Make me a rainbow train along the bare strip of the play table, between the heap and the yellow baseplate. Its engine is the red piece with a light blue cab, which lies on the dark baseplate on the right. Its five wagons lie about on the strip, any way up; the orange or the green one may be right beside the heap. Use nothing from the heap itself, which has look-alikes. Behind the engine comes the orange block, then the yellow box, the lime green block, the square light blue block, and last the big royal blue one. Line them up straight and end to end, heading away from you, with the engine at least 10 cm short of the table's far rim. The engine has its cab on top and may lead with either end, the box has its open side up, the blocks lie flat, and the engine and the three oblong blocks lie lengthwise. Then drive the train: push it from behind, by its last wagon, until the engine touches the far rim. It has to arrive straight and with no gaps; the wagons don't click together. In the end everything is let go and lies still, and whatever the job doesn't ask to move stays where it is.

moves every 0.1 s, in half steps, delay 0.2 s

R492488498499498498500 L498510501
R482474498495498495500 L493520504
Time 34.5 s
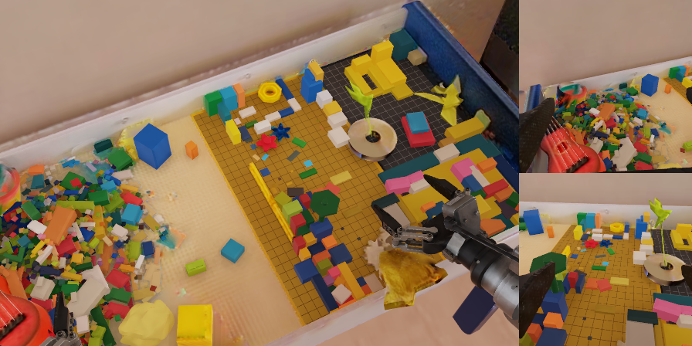C557 R548701372446525581583500555101e637679234 L426664313482527595598498519100e488675169

R454470495492494492460e522516553 L493538504e486480482
R430478492487488487460e520528579 L493546504e487476478
R441484490490488489460 L498544501
R440488494492490492476 L498538501
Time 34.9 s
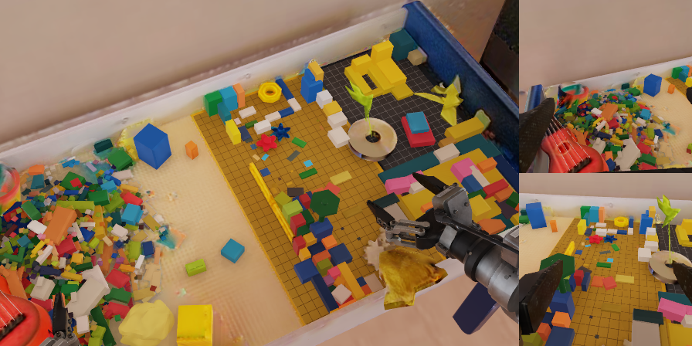C557 R541700371446537576581498559071e638682241 L425669314482526595598498519100e487673168

R432506490485490486488 L497534503
R428500491487488487495e550510672 L496536501e492490492
R428500493487488487500e601462758 L496534501e492490492
R429518489487484478500e568440777 L498538501
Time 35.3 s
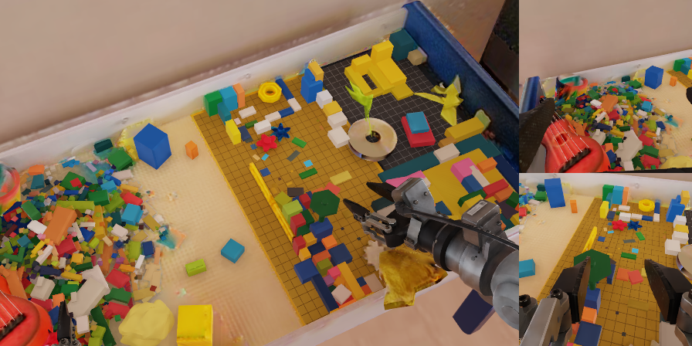C557 R529699369445547569578499563048e638685263 L424676315482526595598498519100e486672167

R427522489487484478500e510444737 L498536501
R430520494488486481500 L498532501
R428520493488488483500 L497530503
R431520496488488483500e436454639 L497528503
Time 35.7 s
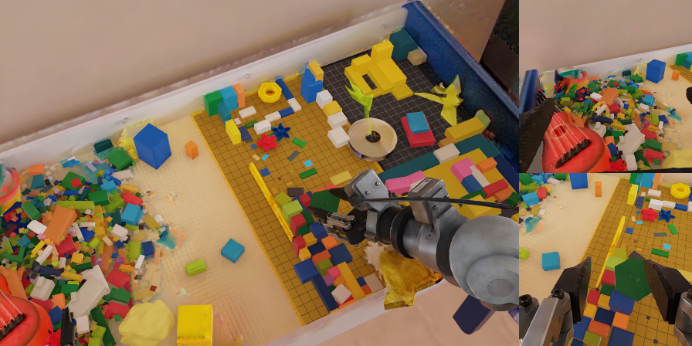C557 R515704366446563557571498570047e644677306 L423682315482526595598498519100e485671166

R433522498488488483500e432452622 L498526501
R436526501488488483500 L498524501
R434528499487490485500 L500522502
R438534502487492485500 L499522504
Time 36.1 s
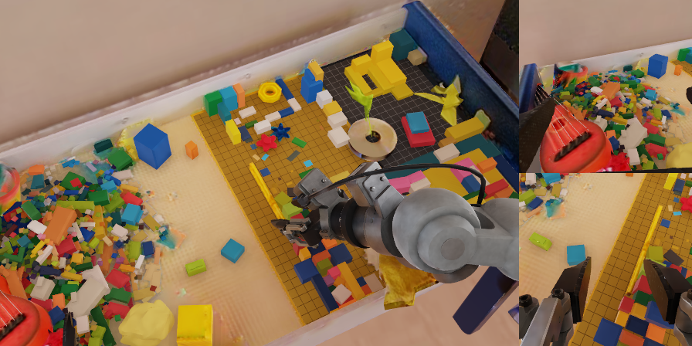C557 R500710363451576543564498577047e628668333 L422688315482526595598498519100e485672167

R440538500487490485500e422450570 L499524504
R444542501489490485500e423446564 L500524502
R459544507493494488500 L500520502
R474546506494496490500 L500516502
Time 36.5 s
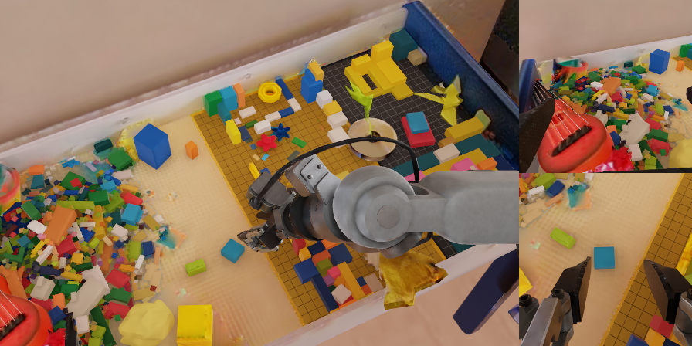C557 R488718362456584532558500581047e615662344 L422692316482527595598498519100e485673168

R485546503496498493500e471478520 L500512502
R489528502e480466524 L502508500
R499522504 L502506500
R500524502 L502506500
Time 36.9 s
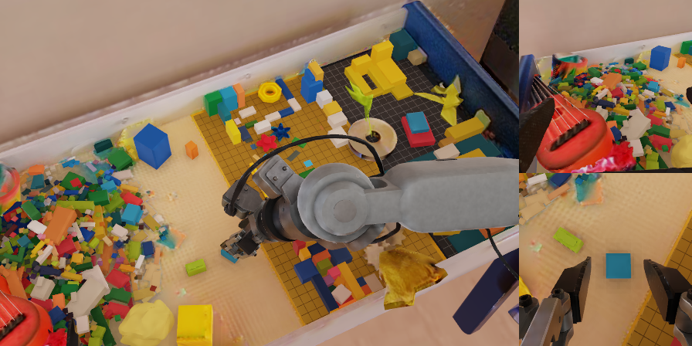C557 R484725362458586529557500582047e609658349 L422694316482527595598498519100e485673168

R502526499e494476515 L500508500
R502522499e493464521 L501506502
R505516505 L501506502
R505516505 L501504502
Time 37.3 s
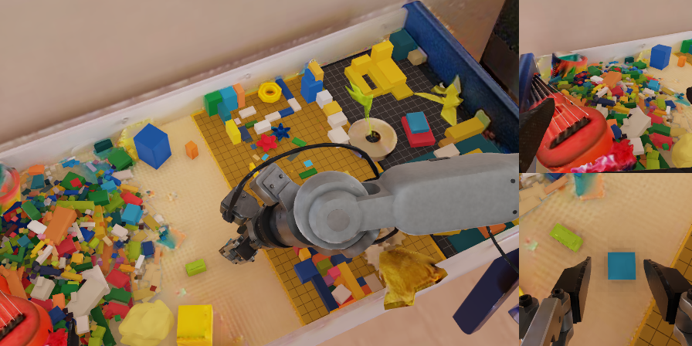C557 R484729362458586529557501582047e607654351 L422695316482527595598498519100e486673168

R503510503e492470515 L500510500
R502506500e489460520 L500514500
R503500505 L500512500
L501504502
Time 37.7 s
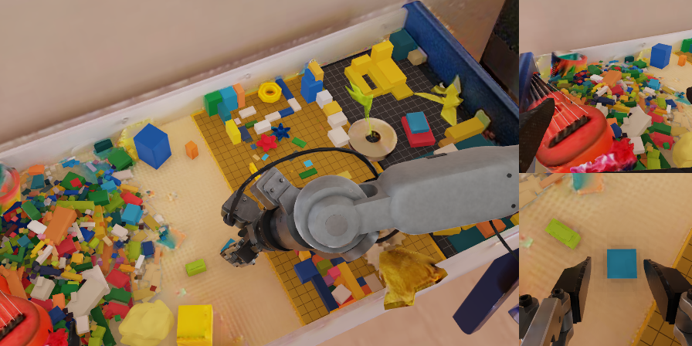C557 R484730362458586529557500582047e606650353 L421697316482526595598498519100e486674168

hold
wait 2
R500518502
R501534504
R505540503
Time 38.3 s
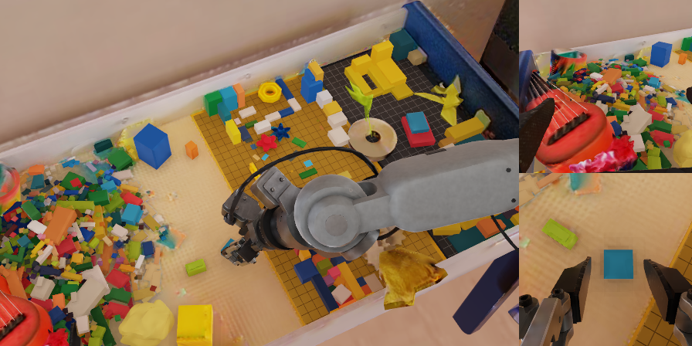C557 R484731362458586529557500582047e605648354 L421697316482527595598498519100e486674168

R504536501e488488507
R500522500e485478511
R503512503
R501504502500498500460
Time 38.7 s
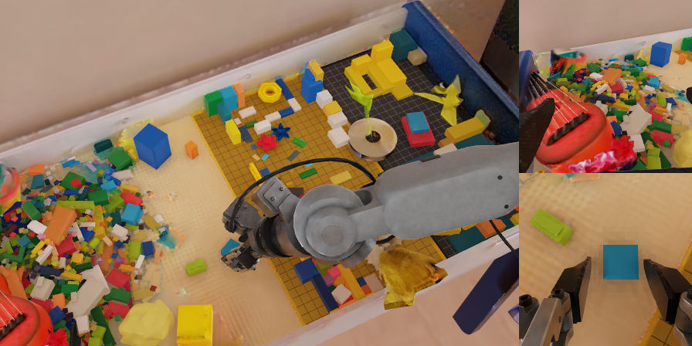C557 R484738362459586529557500582047e604648355 L422697316482527595598498519100e486674168

R500502500500498500460
R501500504500500498464
R503502505500500498473
R501500502500500500473
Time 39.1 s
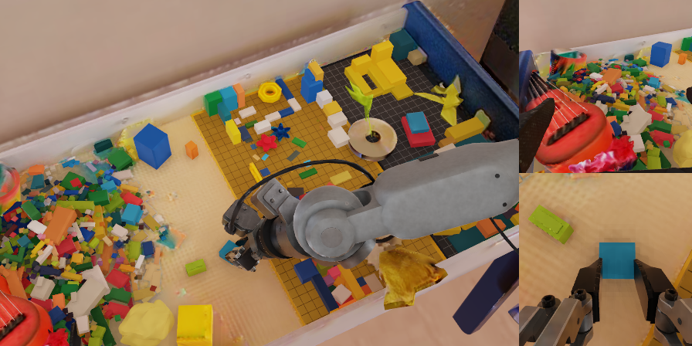C557 R484738362458586528556500583028e603646355 L422697316482527595598498519100e486674168

R501500502500500500473
R506492501500514500490
R508482500500526500490
R501480486500530502490
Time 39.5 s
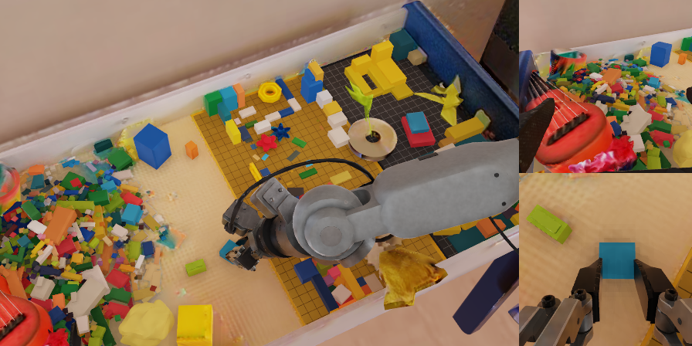C557 R486738364461587531560499580028e603647355 L422697316482527595598498519100e486674168

R502482484500534502490
R504488482498536500490
R503490486498536500490
R503498488500534502490
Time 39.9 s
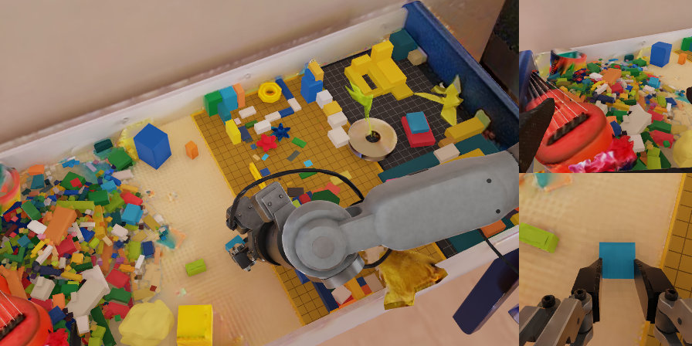C557 R488734362471587541581499559028e598652353 L422697316482527595598498519100e486674168

R506506491500532502490
R505506495500518500490
hold
hold
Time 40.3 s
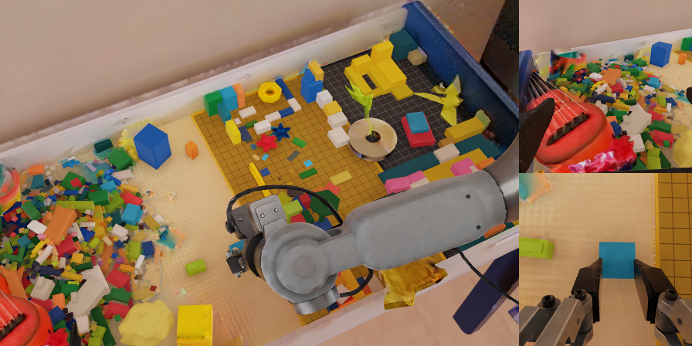C557 R488735360478587545589500545028e593656351 L422697316482527595598498519100e486674168

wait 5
R500512498498500500490
R501524496496498499490
R503520497
R504512499
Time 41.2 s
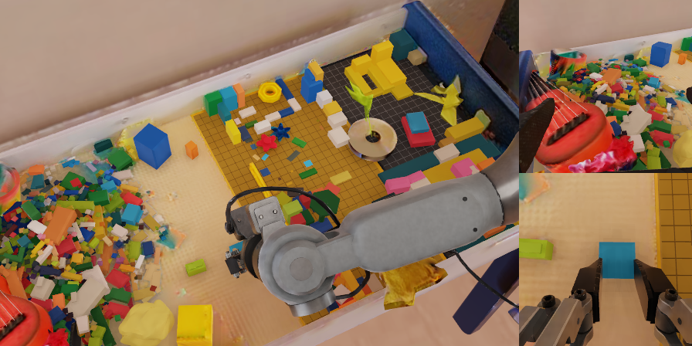C557 R488737360478587544590501544028e593657350 L422697316482527595598498519100e486674169

R502506499500500498516e494486509
R504504499500500498516e494486509
R500500500500498500514
hold
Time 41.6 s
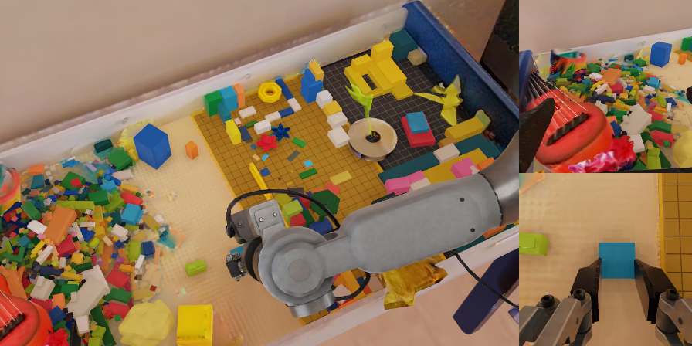C557 R489738360478587544590500544039e593657351 L422697316482527595598498519100e486674169

hold
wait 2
R500480498
R500460500
R488458499500482500500
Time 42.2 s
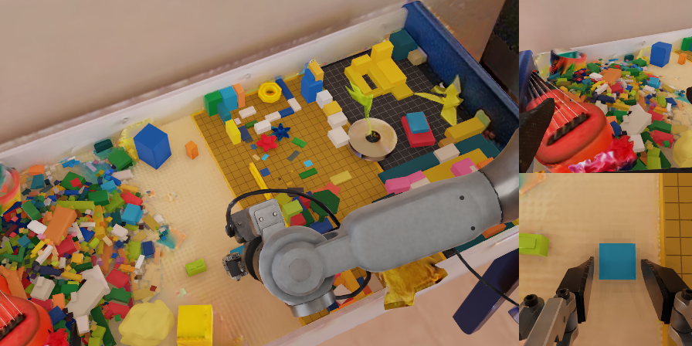C557 R489737360479588543589500545043e593655352 L422697316482527595598498519100e486674169

R480468497500466498500
R482478500499462496492e511454521
R480484497499462496492e508456518
R481488502501462496495
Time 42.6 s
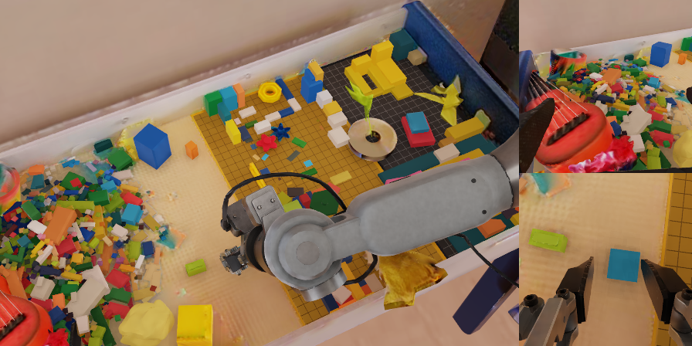C557 R486731359472588537578499562041e595649354 L422697316482527595598498519100e486674169

R484492500499462496500
R485494505499462494500
R484492506501464496500
R485494505501464496500e488440518
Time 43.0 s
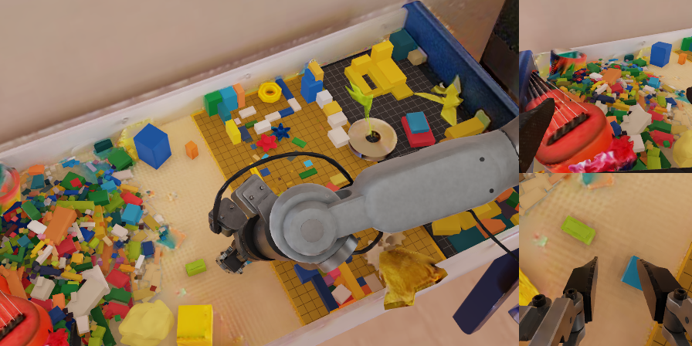C557 R481729357465590526557498582036e596641358 L422697316482527595598498519100e486674169

R485498505499464494500e479430518
R483496510501462494500
R484496508501462496500
R484500506501464496500e467440509
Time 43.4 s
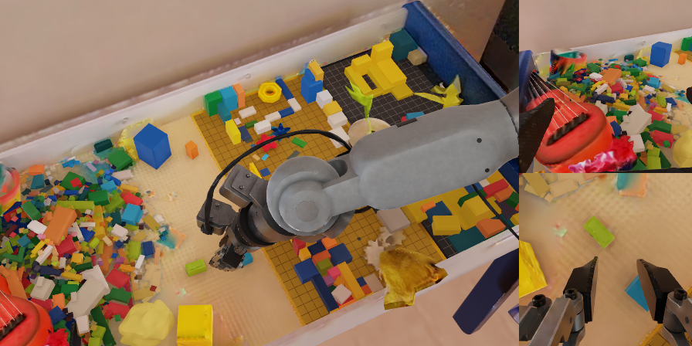C557 R477728356461591514531498595036e593630360 L422697316482527595598498519100e486674169

R483500504499464494500e453430505
R483500510501462494500
R483500512501462494500
R484504508501464494500e442444494
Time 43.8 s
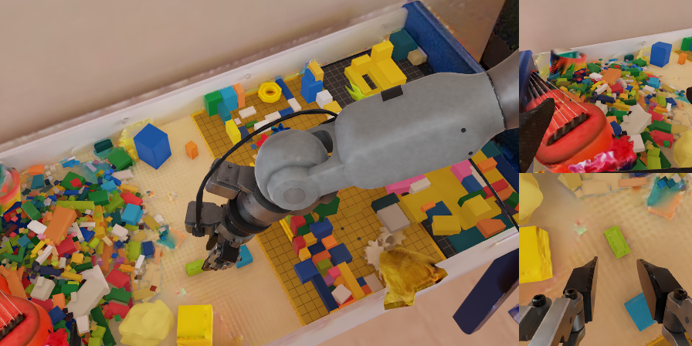C557 R473728354462593500498499600036e584618361 L422697316482527595598498519100e486674169

R481504510501468496500e439444490
R492504515503478497500
R496508516502486499500
R492510506500486498500
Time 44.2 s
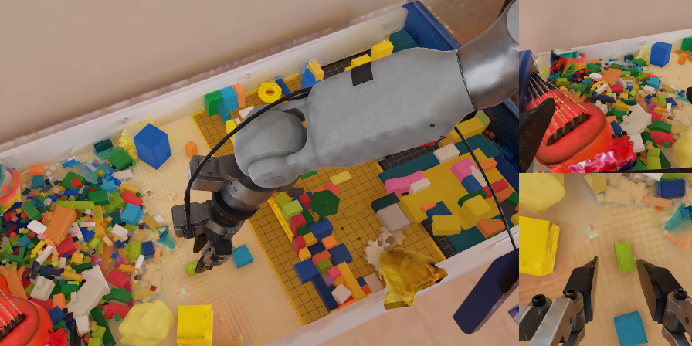C557 R470729354465593492479500598036e576612360 L422697316482527595598498519100e486674169

R491512504500484498500e460482488
R490512506502484499500e462482489
R498508510503492497500
R498502508
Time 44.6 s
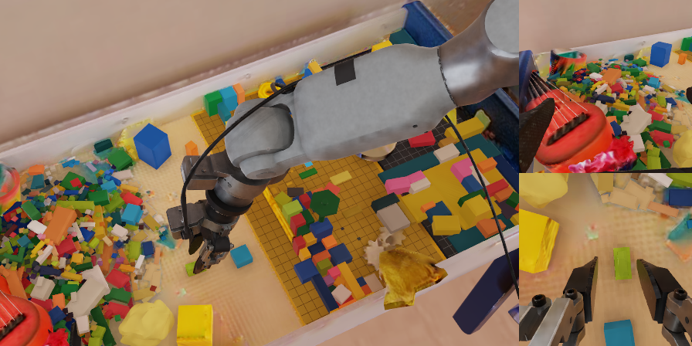C557 R469731354467594488467501595036e571610358 L422697316482527595598498519100e486674169

R499500504
hold
hold
R501516502502496500500
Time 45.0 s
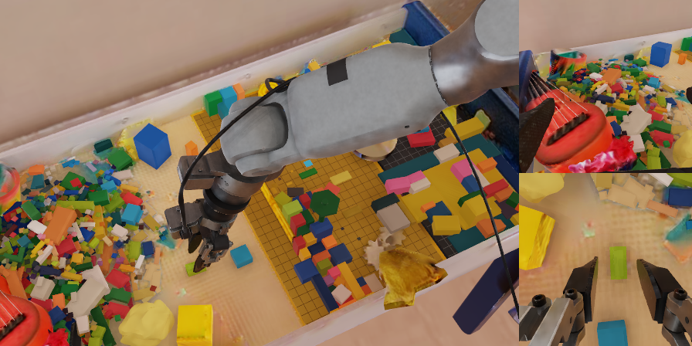C557 R469731354468594488467501594036e568609358 L422697316482527595598498519100e486674169

R501530504502490500500
R503536503500494500500
R501534504
R500522502
R500512500
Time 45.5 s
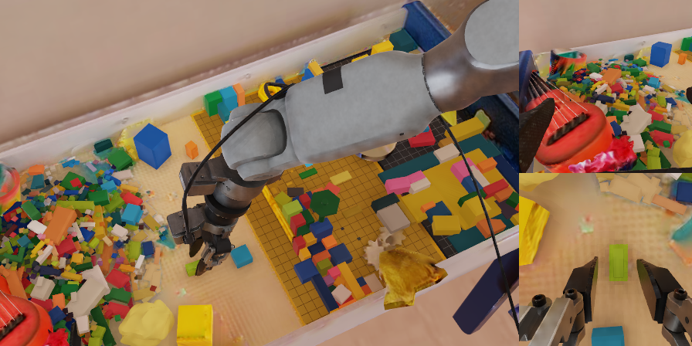C557 R469737355468594487464500593036e567612357 L422697316482527595598498519100e486674169

R498504501500498500464e504512501
R500504502500498500464e506512501
R496500499500502502476
R498500501500502500485
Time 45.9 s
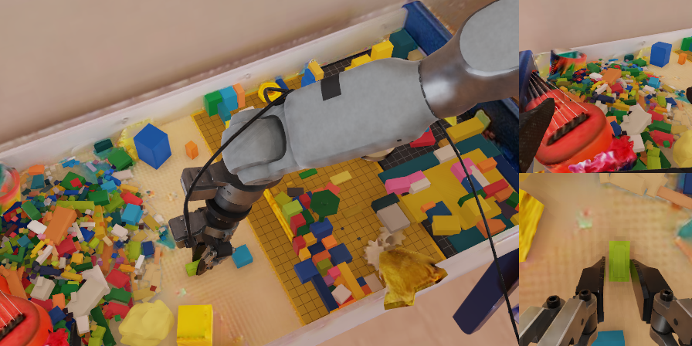C557 R469739355468594487463500593015e567614357 L422697316482527595598498519100e486674169

R499498498498500500485
R497498497500500500485
R501488504500512502490
R505476505500524502490
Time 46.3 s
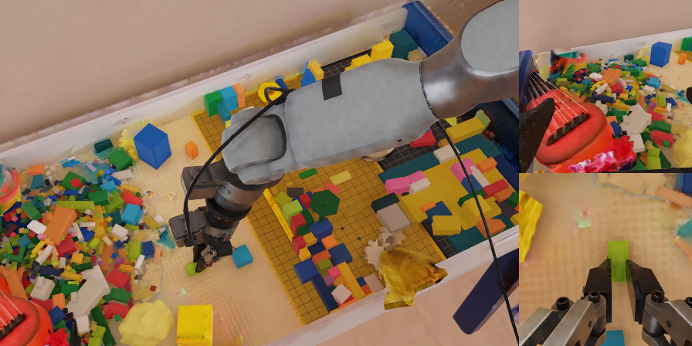C557 R469739355468594488463500593015e569614358 L422697316482527595598498519100e486674169

R510476509500532500490
R509478504500536502490
R510484502498538501490
R512488501498536501490e518490504
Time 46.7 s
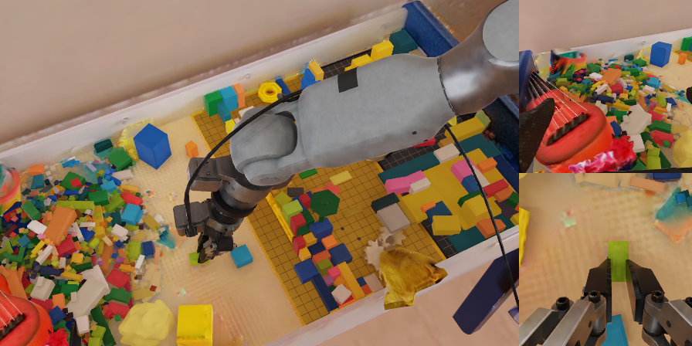C557 R471735359466594496486499599015e574614359 L422697316482527595598498519100e486674169

R508488502498536501490e508482502
R516492510500536498490
R516494510500538500490
R511492505500538502490
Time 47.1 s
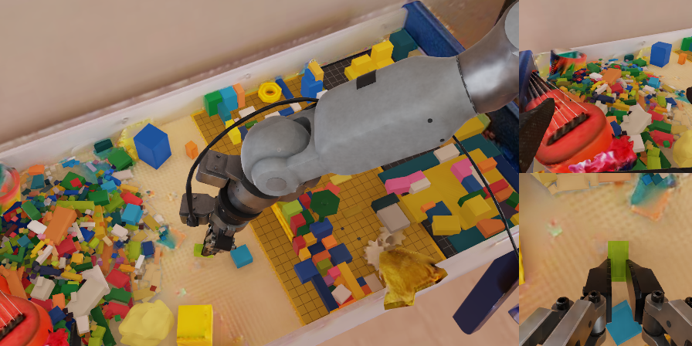C557 R475733362467594507519500598015e579614360 L422697316482527595598498519100e486674169

R509492504500538502490e498488500
R509492504498536500490e492484498
R514494511500536498490
R512496511500538500490
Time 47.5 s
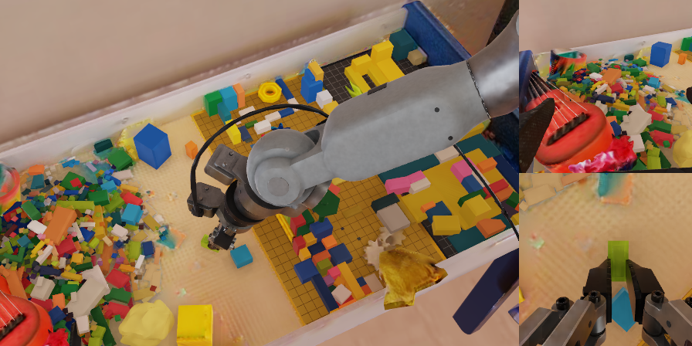C557 R477731363469594514543500590015e580614361 L422697316482527595598498519100e486674169

R511498507500538502490
R510496509500538502490
R511498507500538500490
R510498509500538500490
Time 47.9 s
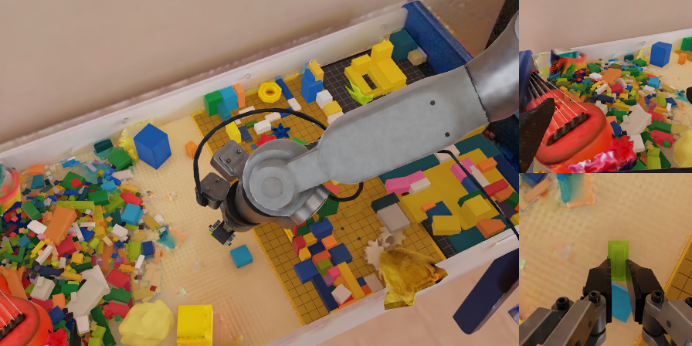C557 R481731367475594523567500574015e580616361 L422697316482527595598498519100e486674169

R509502506498538501490e503544497
R510504509500536502490e505552497
R505506503498522501490
R498508500498510501490
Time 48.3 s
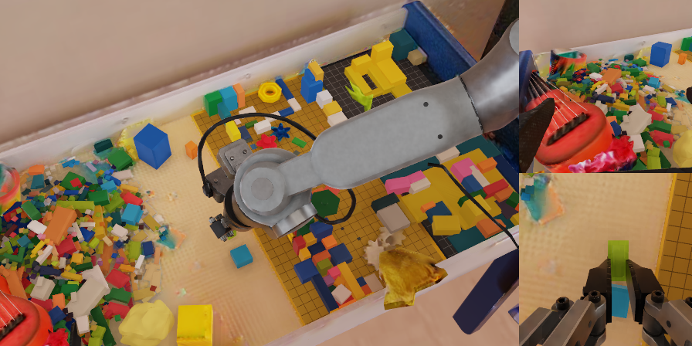C557 R484731369482594530585499552015e580621360 L422697316482527595598498519100e486674169

R499510504500508500490
R500516500500508500490
R500516502500508500490e503532495
R501516502500508500490e505536495
